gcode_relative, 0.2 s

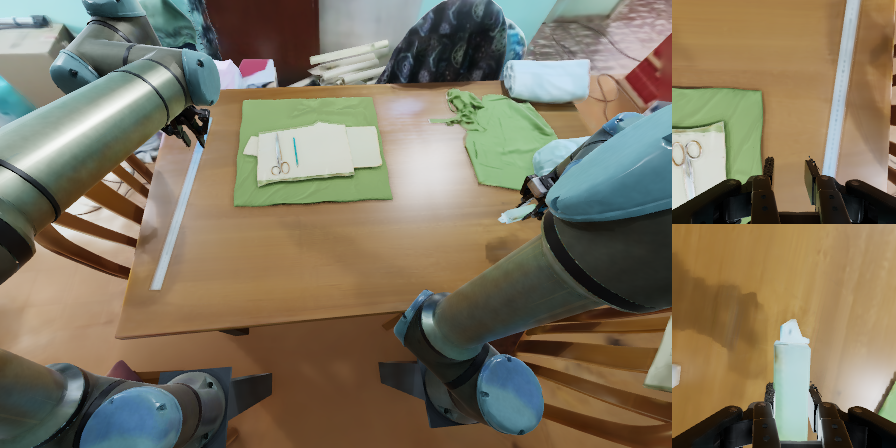R 410 -589 85, 1 0 -100, 98 20 1, 30. L 607 304 200, 0 0 -100, -1 100 0, 31. Camera 73 0 757, 44 -7 -90, -8 -100 3

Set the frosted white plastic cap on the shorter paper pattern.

T1 G91 G1 X51.1 Y22.7 Z4.4 A0.0 B0.0 C7.8 S0.4
